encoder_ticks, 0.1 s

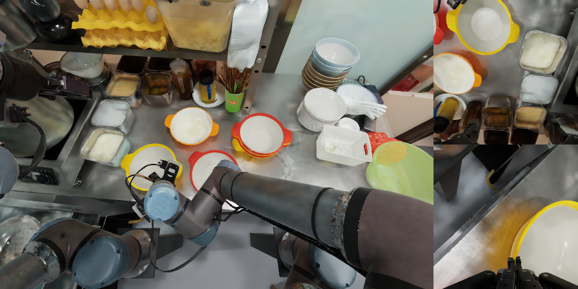R joints 145 -77 127 -165 -96 105, 229 208 89, 33 28 -90, 69 58 43, 2. L joints 72 -125 112 -103 -82 -15, 380 362 426, 48 -1 -88, 0 100 -1, 87. Camera 74 3 769, 44 -1 -90, -1 -100 0
3700,1175,3491,166,957,3237,2,2871,621,3319,871,1116,1872,87

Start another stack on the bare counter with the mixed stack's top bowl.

3702,1181,3492,159,956,3239,0,2871,621,3319,871,1116,1872,87
